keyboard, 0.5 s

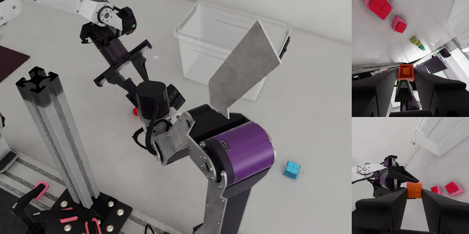R -84 594 575, -28 34 90, 53 84 -15, 29. L -86 594 588, 59 48 -65, 80 -45 40, 34. Camera 735, 0 76 64, 100 0 0

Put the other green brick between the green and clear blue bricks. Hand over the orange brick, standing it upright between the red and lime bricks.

R> d1 r2 s4 x29 L> a4 r3 w3 z18
